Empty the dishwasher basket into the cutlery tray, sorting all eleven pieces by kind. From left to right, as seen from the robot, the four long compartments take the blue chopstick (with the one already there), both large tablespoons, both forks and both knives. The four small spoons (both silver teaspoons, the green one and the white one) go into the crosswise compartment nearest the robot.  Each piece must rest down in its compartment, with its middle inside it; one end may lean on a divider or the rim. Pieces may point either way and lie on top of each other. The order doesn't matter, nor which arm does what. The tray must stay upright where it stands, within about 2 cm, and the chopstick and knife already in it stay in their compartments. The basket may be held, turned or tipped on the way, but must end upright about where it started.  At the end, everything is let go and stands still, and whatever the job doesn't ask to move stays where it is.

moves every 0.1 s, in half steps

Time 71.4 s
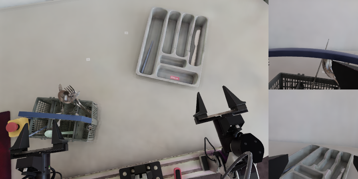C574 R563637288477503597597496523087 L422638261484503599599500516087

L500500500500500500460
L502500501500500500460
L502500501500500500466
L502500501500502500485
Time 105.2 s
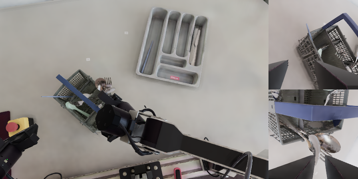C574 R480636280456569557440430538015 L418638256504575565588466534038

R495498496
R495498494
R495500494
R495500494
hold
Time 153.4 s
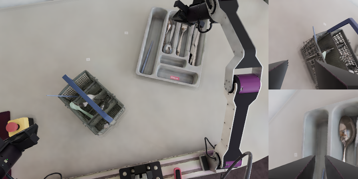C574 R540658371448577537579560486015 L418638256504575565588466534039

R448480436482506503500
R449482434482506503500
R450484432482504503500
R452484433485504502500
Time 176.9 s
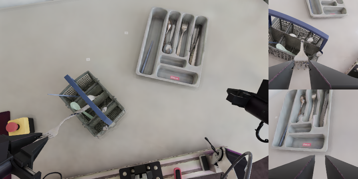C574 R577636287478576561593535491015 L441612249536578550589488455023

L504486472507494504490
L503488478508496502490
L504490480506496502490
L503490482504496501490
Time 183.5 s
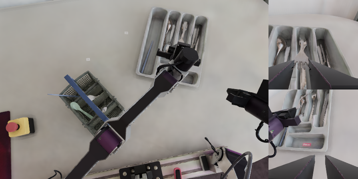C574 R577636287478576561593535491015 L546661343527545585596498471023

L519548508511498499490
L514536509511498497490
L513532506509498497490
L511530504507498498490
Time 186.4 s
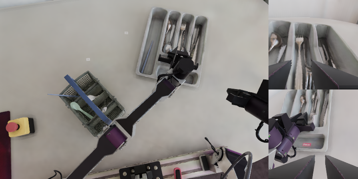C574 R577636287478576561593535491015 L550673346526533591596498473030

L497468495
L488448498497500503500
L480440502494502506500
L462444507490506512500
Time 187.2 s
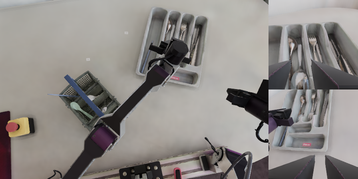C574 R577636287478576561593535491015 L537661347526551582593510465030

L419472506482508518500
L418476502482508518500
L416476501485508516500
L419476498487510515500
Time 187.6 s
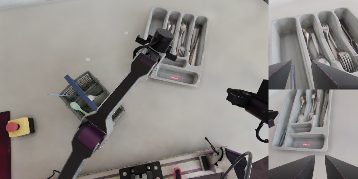C574 R577636287478576561593535491015 L522657346524563574588518456030

L418476496487512515500
L418478496487512515500
L416476495489512515500
L418478494491514514500
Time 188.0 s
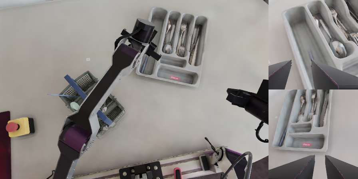C574 R577636287478576561593535491015 L508654345524572566580524445030

L419478492491514514500
L417480491491514514500
L419478490494514513500
L419478490494516513500
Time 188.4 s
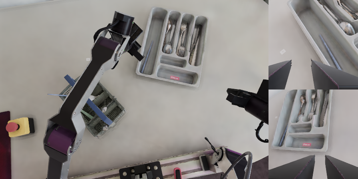C574 R577636287478576561593535491015 L494651343523577559569529434030

L421478486496516513500
L419478486498514512500
L420478482496514511500
L420478480496514511500
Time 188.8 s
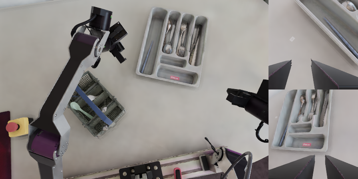C574 R577636287478576561593535491015 L480648340523581554557534425030

L422478480498514512500
L422480476498512512500
L423480472498510512500
L426480467498508514500
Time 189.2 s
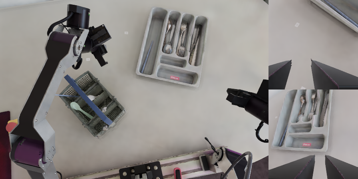C574 R577636287478576561593535491015 L466645335520583551546539420030

L427480465496508513500
L430480462496506513500
L428480461496504513500
L432482456496506513500
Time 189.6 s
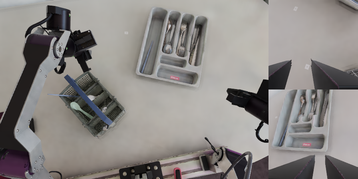C574 R577636287478576561593535491015 L453642328515587548536540416030

L432484454496506513500
L434486450494506513500
L437486447492506512500
L440488444492508512500
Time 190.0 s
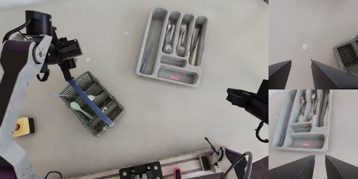C574 R577636287478576561593535491015 L442640319509590543526540412030

L442488443493508510500
L445490439491510510500
L447490436491512510500
L453494433489512507500
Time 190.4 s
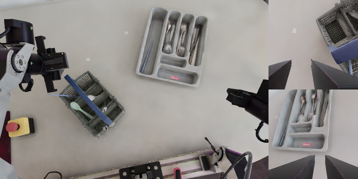C574 R577636287478576561593535491015 L432639308506593537515536408030

L457494430488514505500
L461498429489516503500
L467502436489514501500
L479502454494508500500
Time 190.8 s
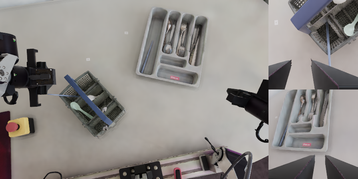C574 R577636287478576561593535491015 L426640296507595529503529404030

L485504462494508500500
L488508463494510500500
L490508465494508500500
L492508470494506498500
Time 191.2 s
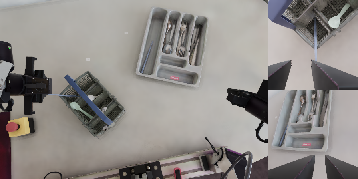C574 R577636287478576561593535491015 L424641290508597525495525403030

L492504477
L493506481496502499500
L495506482496502501500
L497508482496502501500
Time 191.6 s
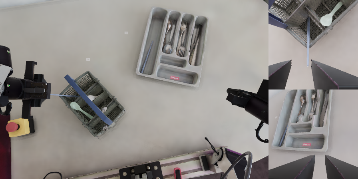C574 R577636287478576561593535491015 L424643287509597522493523403030

L496510484496504499500
L496508486
L497504491
L497500495
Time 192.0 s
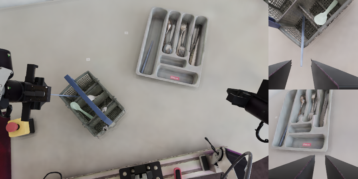C574 R577636287478576561593535491015 L423644285509598520491521403030

hold
hold
hold
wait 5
L501514502499500502495
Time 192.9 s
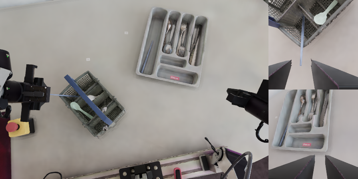C574 R577636287478576561593535491015 L423644284509597520492521403029

L505530506499502502495
L506538506
L505534506
L505530504
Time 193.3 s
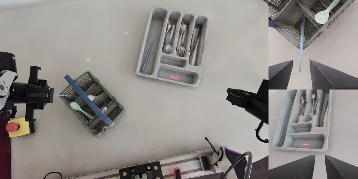C574 R577636287478576561593535491015 L423649285509597521491522403026

L503520503
L504518501
L503516505
L503520503
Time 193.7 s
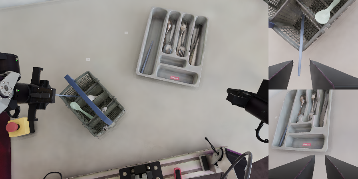C574 R577636287478576561593535491015 L423652286509597521491522403026

L503522503
L505522504
L505516504
L504508501
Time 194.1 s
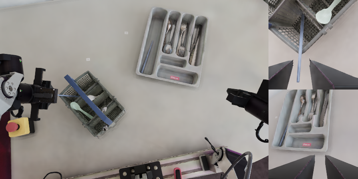C574 R577636287478576561593535491015 L424654286509597521491521403026

L502504501
L501504502
L501504502
L501504502
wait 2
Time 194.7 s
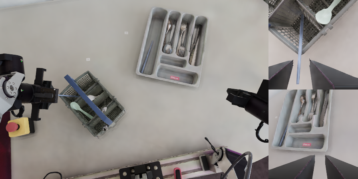C574 R577636287478576561593535491015 L424655286509598520491521403026

hold
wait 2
L500500500500500500474
L500500500500500500474
L500500500498500499487
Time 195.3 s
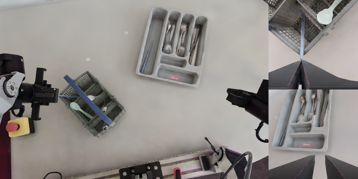C574 R577636287478576561593535491015 L424655286509598520491521403003

hold
hold
hold
L492484498
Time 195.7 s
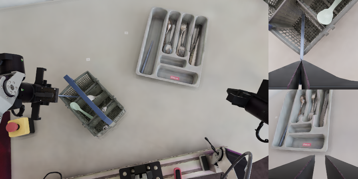C574 R577636287478576561593535491015 L424655286509598519491520403003

L482466497
L472444496500496500497
L463432497502494499497
L457418497505490497497
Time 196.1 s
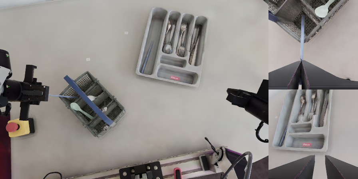C574 R577636287478576561593535491015 L419645285509598518493518402003

L452412492505486497497
L446408486506482495497
L446408479506480494497
L452426479506482495497
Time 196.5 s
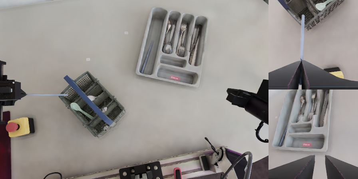C574 R577636287478576561593535491015 L410630281511597520505520402003

L464444481505484497497
L480470490502492499497
L490486497
L498496499
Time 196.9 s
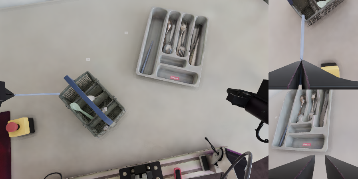C574 R577636287478576561593535491015 L407624279510597522510521403003

hold
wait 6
L502498513504494501497
L507498525505488504497
L520500544508484507497
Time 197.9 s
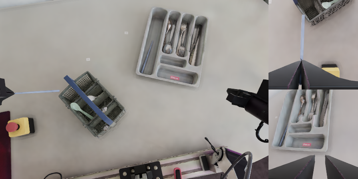C574 R577636287478576561593535491015 L407624282508597524517523404003

L534500559510482507497
L547506558511482505497
L552514556507484504497
L558518549506486502497
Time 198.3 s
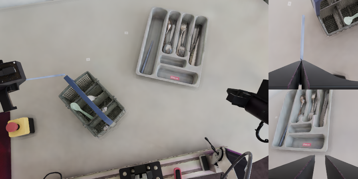C574 R577636287478576561593535491015 L415624292501595532530531410003

L564522545504486499497
L565524541502486499497
L565524539503488497497
L566526537506488495497
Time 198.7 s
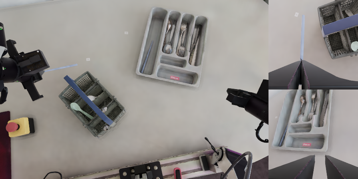C574 R577636287478576561593535491015 L426627300499593536542533415003

L567526535506486494497
L570526532504488493497
L570524532504488493497
L570526530507488492497
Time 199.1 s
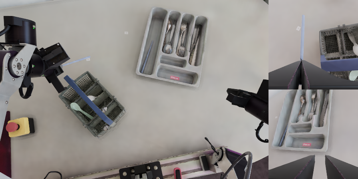C574 R577636287478576561593535491015 L438631306501592540553533422003

L571526528507488492497
L570528525505488491497
L569528527507490492497
L569530527507490492497
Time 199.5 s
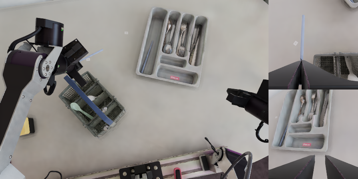C574 R577636287478576561593535491015 L451635311503589545563533430003

L572530524507488492497
L572530524507490492497
L572532524507490490497
L570534524509490490497
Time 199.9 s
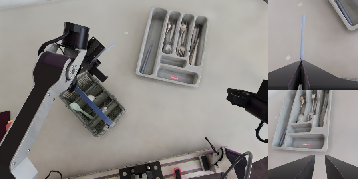C574 R577636287478576561593535491015 L463639317506586551572532438003

L568536523509490490497
L571536522509490490497
L569536521509490490497
L571538522509492490497
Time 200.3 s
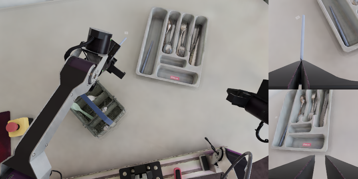C574 R577636287478576561593535491015 L476644321508581558579530447003

L569540521511492491497
L569542521511492491497
L568544517511492491497
L568544517511492491497
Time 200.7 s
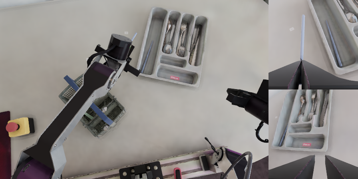C574 R577636287478576561593535491015 L488650326510575566585528455003

L567546514511494491497
L567550514512492489497
L565554512512492489498
L563558507510492488497
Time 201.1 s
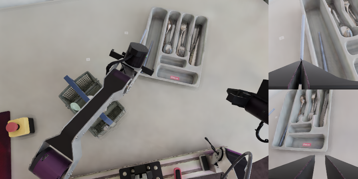C574 R577636287478576561593535491015 L500657330512567573590524464003

L560562504510490486497
L552568501510490488497
L543568496507492490497
L529554494502494492497
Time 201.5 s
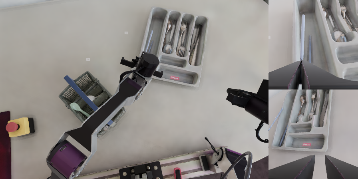C574 R577636287478576561593535491015 L508667331512561578594518471002

L520546496502494494497
L517538499504494493497
L515538498504496493497
L512536495501496496497
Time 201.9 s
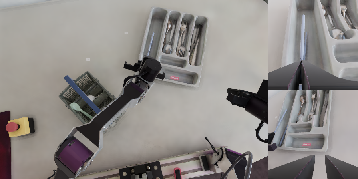C574 R577636287478576561593535491015 L511673331512559580596514475002

L509530497501496496497
L511522497
L509520497501498496497
L509520497
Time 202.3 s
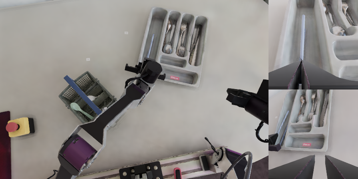C574 R577636287478576561593535491015 L512676331512558581597511477002

L507520496501498496497
L507518496
L505512497
L505508497
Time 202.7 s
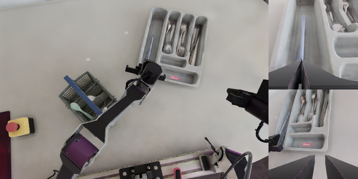C574 R577636287478576561593535491015 L512679331513558581597510478002

L505504497
L505502497
L505502497
L505502497
L505502497
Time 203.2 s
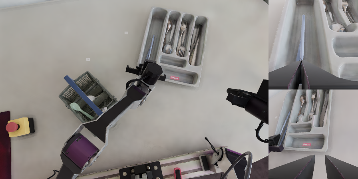C574 R577636287478576561593535491015 L513679331513557581597510478002

hold
hold
hold
hold
L500500500501500498515
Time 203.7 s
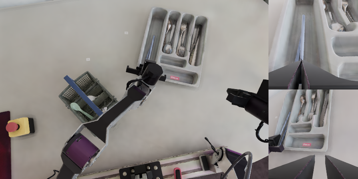C574 R577636287478576561593535491015 L513679331513557581597510478004

L500500500501500498515
L498500499500500500512
L498500499
hold
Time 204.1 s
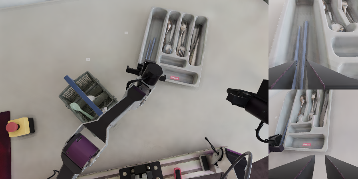C574 R577636287478576561593535491015 L513679331513557581597510478017

hold
hold
L501482498
L499466496
L500446492
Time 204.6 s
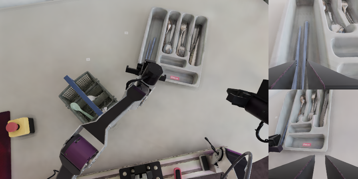C574 R577636287478576561593535491015 L512677330513558581597510478017

L502432488
L497428474501500502500
L493428460498502506500
L491430447498504508500
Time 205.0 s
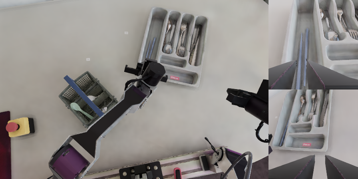C574 R577636287478576561593535491015 L511665325511559580597512477017

L489432440498504508500
L488440438498506506500
L486446437498506506500
L482452436498506508500
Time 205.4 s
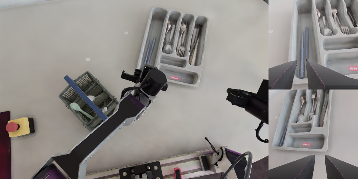C574 R577636287478576561593535491015 L509656313511562578595516474017

L484454435500506508500
L484456435500506506500
L483458434498508506500
L481460433498508506500
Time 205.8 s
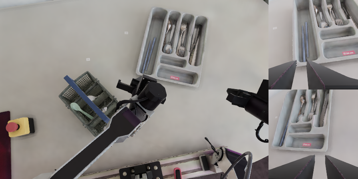C574 R577636287478576561593535491015 L506649301511564576593520470017

L479462433498508506500
L479466431498510506500
L477468432500512506500
L472470433500512506500
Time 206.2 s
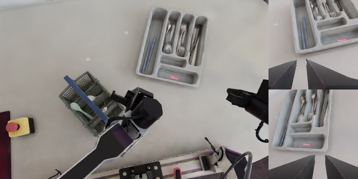C574 R577636287478576561593535491015 L502644289513565575590524463017

L470472432500512506500
L469476432500512506500
L466478433500512508500
L459484435499514510500
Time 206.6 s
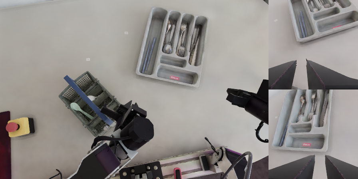C574 R577636287478576561593535491015 L496641276515567573585529456017

L459486437500516513500
L454492438500518515500
L454496440502518515500
L451504443501518517500
